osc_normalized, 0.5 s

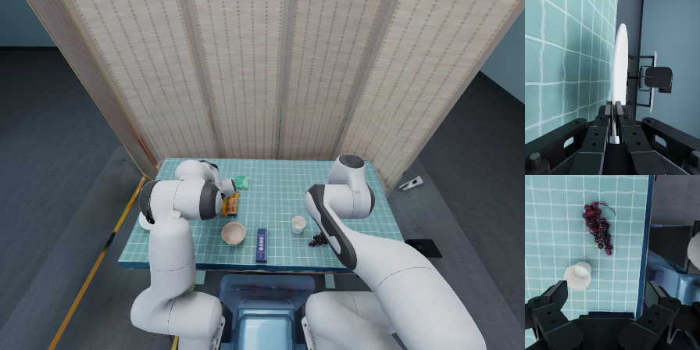R 326 -243 296, -2 0 -100, -100 -1 2, 85. L 493 455 87, -17 92 -34, -6 34 94, 4. Camera -74 3 1061, 62 1 -78, 1 -100 0

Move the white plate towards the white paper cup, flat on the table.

[0.000, 0.000, 0.000, 0.000, 0.000, 0.000, -1.00, 0.002, -0.005, 0.001, 0.000, 0.000, 0.000, 1.00]
